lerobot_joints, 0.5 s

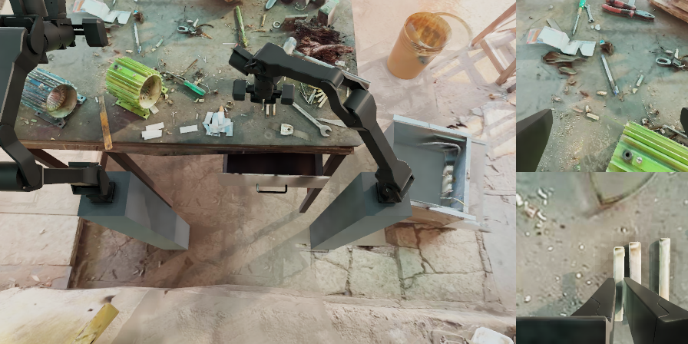R joints 54 137 119 -68 7 59, 299 -53 34, 14 -1 -99, -9 -100 0, 4. L joints -1 70 75 -44 0 -1, 355 423 283, 77 -2 -64, -1 -100 2, 86. Camera -263 -21 920, 34 -1 -94, 0 -100 1
{"right_j1.pos": 54.3, "right_j2.pos": 136.7, "right_j3.pos": 118.8, "right_j4.pos": -67.7, "right_j5.pos": 6.9, "right_j6.pos": 59.2, "right_grip.pos": 5, "left_j1.pos": -1.0, "left_j2.pos": 70.3, "left_j3.pos": 74.6, "left_j4.pos": -44.0, "left_j5.pos": 0.3, "left_j6.pos": -0.8, "left_grip.pos": 100}

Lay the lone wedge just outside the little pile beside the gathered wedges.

{"right_j1.pos": 55.0, "right_j2.pos": 137.3, "right_j3.pos": 115.7, "right_j4.pos": -63.8, "right_j5.pos": 6.8, "right_j6.pos": 56.9, "right_grip.pos": 1, "left_j1.pos": -1.0, "left_j2.pos": 70.3, "left_j3.pos": 74.6, "left_j4.pos": -44.0, "left_j5.pos": 0.3, "left_j6.pos": -0.8, "left_grip.pos": 100}
